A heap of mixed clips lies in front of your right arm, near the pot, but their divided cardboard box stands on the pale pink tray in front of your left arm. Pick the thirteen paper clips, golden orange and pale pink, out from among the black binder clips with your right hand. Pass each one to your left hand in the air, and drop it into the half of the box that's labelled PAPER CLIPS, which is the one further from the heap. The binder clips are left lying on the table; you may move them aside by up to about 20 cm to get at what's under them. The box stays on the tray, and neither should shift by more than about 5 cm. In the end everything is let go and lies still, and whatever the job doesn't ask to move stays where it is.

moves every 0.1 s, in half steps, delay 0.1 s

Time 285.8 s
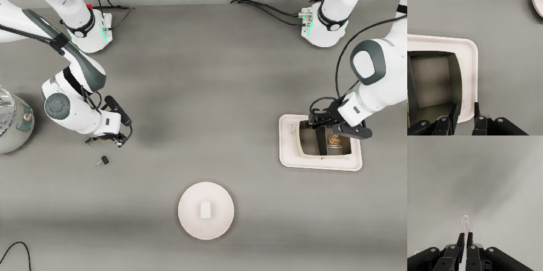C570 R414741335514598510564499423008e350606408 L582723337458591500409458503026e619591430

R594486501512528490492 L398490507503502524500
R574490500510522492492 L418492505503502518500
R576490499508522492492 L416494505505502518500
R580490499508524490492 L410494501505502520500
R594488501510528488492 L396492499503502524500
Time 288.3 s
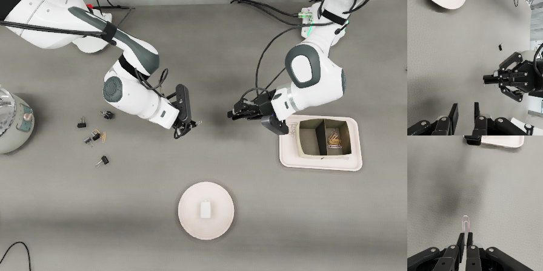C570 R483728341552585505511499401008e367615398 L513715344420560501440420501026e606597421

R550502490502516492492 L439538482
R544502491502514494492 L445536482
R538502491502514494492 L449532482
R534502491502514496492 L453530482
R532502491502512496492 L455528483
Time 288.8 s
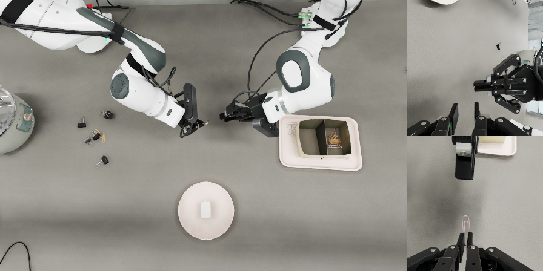C570 R489728341555583502505499400008e370616398 L507718344419559502441419501026e603599417

R532500491502512496492 L457530483
R532500491502512496492 L457530485
R526502491502510496492 L461528485
R520504491502508496492 L467524485
R514504492502508498492 L471522485
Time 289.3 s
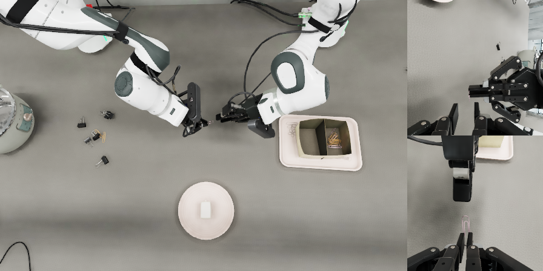C570 R493727341557582501502499400008e372617397 L504719344419559502441419501026e602601416

R512504490502508498492 L473520485
R512502490502508498492 L473520485
R512502492502508498492 L476520487
R512504494 L478522489
R510504496 L486518490
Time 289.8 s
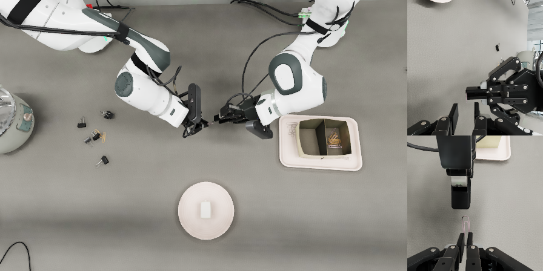C570 R494727341557582500500500400008e373617397 L502720343419558501442419501026e601602415

R506502498 L494510492
L500502494
L504494496
L506492500
L504492504
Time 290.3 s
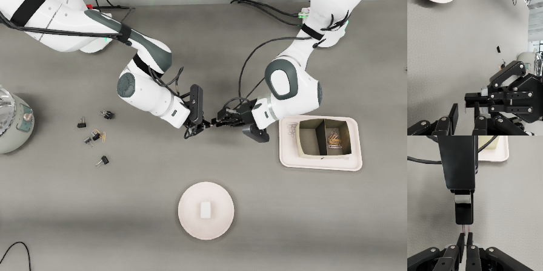C570 R495728340558582499498500400008e374618397 L500723341418558501442418501026e599604412

L504494506
L502492508
L502492508
L504492506
L504494506
L504494506
L504496508
L504498508
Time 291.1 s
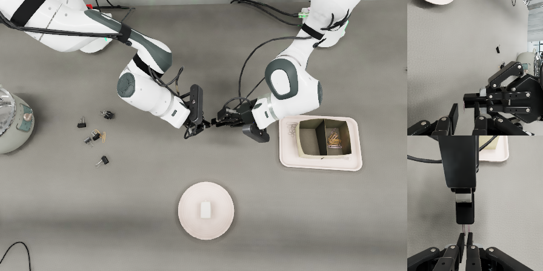C570 R495728340558582499498500400008e374618397 L500722341418558501442418502026e599604412

L504500508
L502500504
hold
hold
hold
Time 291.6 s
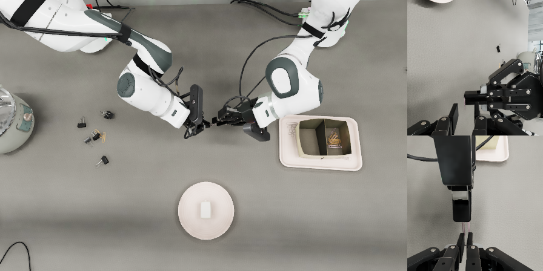C570 R495728340558582499498500400008e374618397 L501722342419558501442419501026e599603413

L494504500
L488508500
L484512499
L480514499
L482516497
L484518493
L488518490500498502474
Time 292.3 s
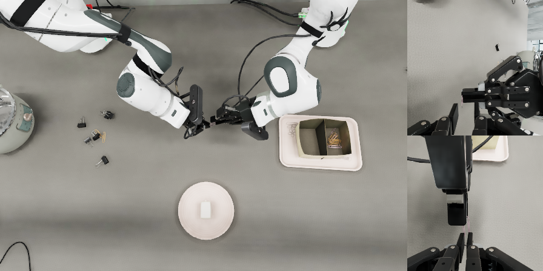C570 R495728340558582499498500400008e374618397 L499722343418558501442418501026e599603413

L490518488500498500474
L490520488500500500475
L488516490500502500491
R498502504 L484510491
L484510489
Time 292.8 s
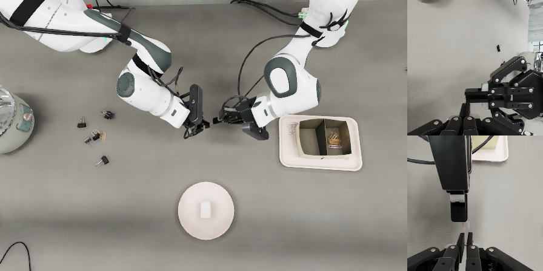C570 R494728340558582499498500400008e373618397 L500723343418558501442418500002e599604413

L486510488
R504500504 L490508490
R508498506 L494506492
R512496508 L498504494
R514494508 L500502496
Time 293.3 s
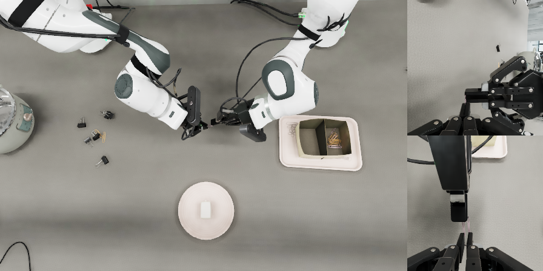C570 R493729339557582499498500400008e373618397 L498724343418557501443418500002e598605412

R514494510500498498515 L500502496
R514494510500498498515
R508498510500498498515 L508496496
R498504504500498500506 L518492497
R460514495500488506500 L550492494500498494499
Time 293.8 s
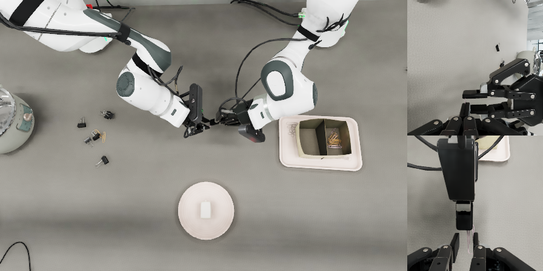C570 R495728341558582499499500400023e373618397 L497724343418557502443418501002e598606411

R432520492500476510500 L582492493500498488499
R416522493500470512500 L596492491500498486499
R396524489500464514500 L622490488501494482499
R389522482496462514500 L634486498503494480499
R401518479496466510500 L619484516505496482499
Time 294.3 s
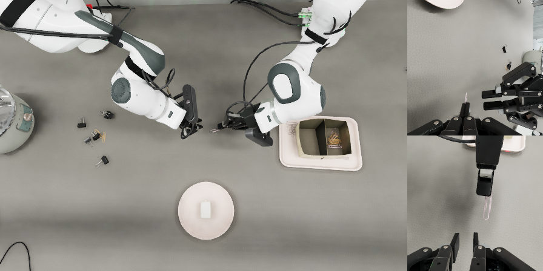C570 R486730342552585508513501401023e369617396 L506726338421562501439421504001e600605411

R401516477494464510500 L617482528505496480499
R399516479494462510500 L617480534505498480499
R407514479494464510500 L609482534505498482499
R405512475492462510500 L615482532505496482499
R401512473492460510500 L619482532507496482499
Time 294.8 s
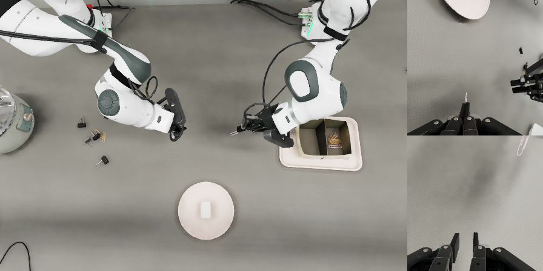C570 R470734342541589517535502406023e362617396 L523726336428570501430429505001e604601415

R409510475492464508500 L609484532507496482499
R405510475492464508495 L613482532507496482499
R401510475492462508495 L615482532507496482499
R407510477492464506495 L605482535507496484499
R403510475490462506500 L609480534505496484499
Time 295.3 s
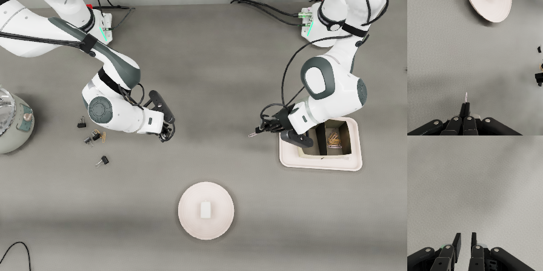C570 R456736341530593521555501416018e358616397 L539727335437578501422437506001e608598418

R399512477490460506500 L613482536505496484499
R405512481490464506500 L603482537506496486499
R399512483490462506500 L607482536507496484499
R395514485488460508500 L609482536507496484499
R400514489490462506500 L601480537507494484499
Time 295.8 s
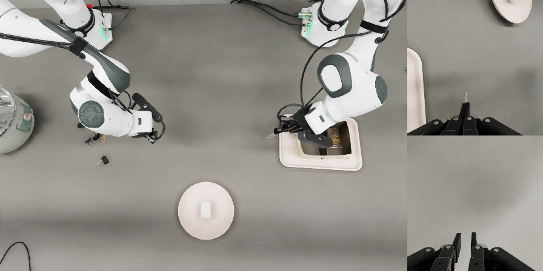C570 R442738339520596522572500431018e354615398 L556728334445584501416445507001e612596421

R396514489490462506500 L603480537505494484499
R392516490488460506500 L607480536505494484499
R398514489488462506500 L597480539506494486499
R394516492488460506500 L601482539506494486499
R392516492488458506500 L605482539505494484499
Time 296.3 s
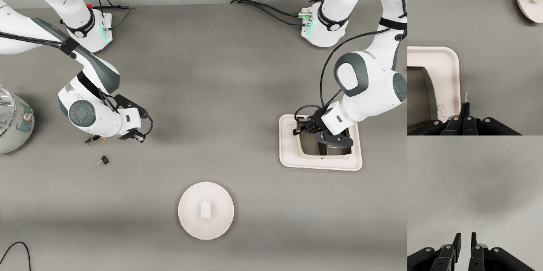C570 R427740337511598519586500449018e350612401 L572728332455589501411455507001e615594423

R400514491488462504500 L595482539506494486499
R398514491486462502500 L599482539506494486499
R396514489484460503500 L601482539505494484499
R402514491486462502500 L593482539506494486499
R400516491486462500500 L595482539504494486499
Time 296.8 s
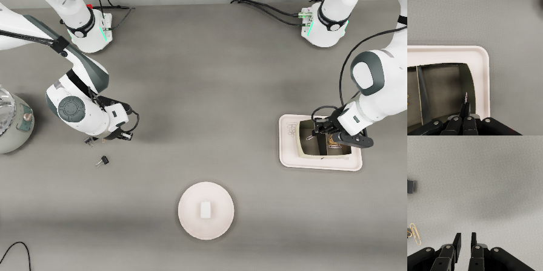C570 R412743336503599513595501470018e346610405 L589729331464593501407464508001e618593424

R402516491486462500500 L591482539504494486499
R406516491486464500500 L587482541504494486499
R426512492490474500500 L563482542504492490499
R434512494492476500500 L553482542504492492499
R442514492492478498500 L547482542504492494499
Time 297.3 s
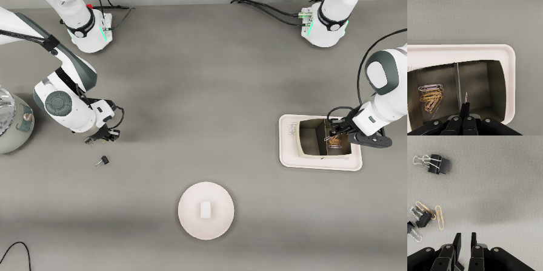C570 R399746336500600507599500488018e342608408 L603729331473596501404473509001e620593425

R444514492492478498500 L545484541504494494499
R446514492492482498500 L543482541504494494499
R448512494494484498500 L539482541504492496499
R452510494494486500500 L533482539504492496499
R456510493494486500500 L531482539502492496499
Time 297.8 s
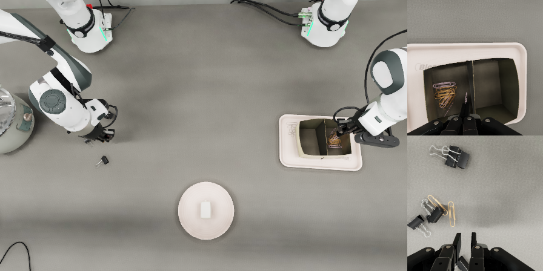C570 R393748335500600503600500498018e340607409 L609729331477597501403477509001e621593425

R456510493494486500500 L531482539502492496499
R456508493494486498500 L531482539502492496499
R460506493496488498500 L525482539502492498499
R464504493496492498500 L519482539502492498499
R470502493496494500500 L515482540502492498499
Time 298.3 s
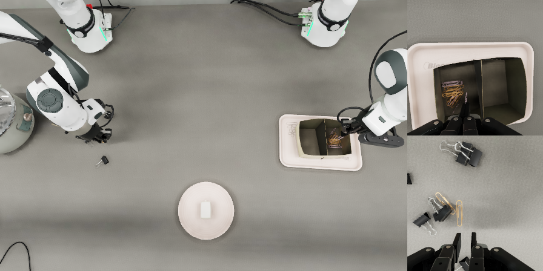C570 R390749335500600502600500503018e339607410 L613729331478598501403478509001e622593425

R474502495496494500500 L513482540502494500499
R474502495 L511482540502492500499
R474502495 L511482540502492500499
R476502495 L509482536502494500499
R484500497 L505482528
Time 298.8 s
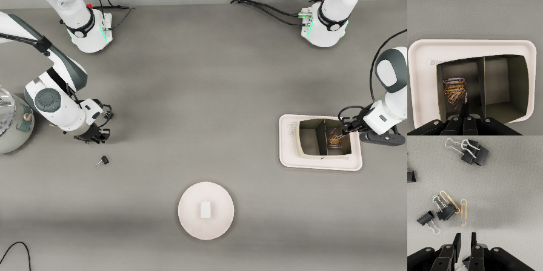C570 R388750335500600500600500505018e339607410 L614729333479598501402479507001e622592426

R492500500 L501484518
L498490508
L498496500
L500502496
L500506494
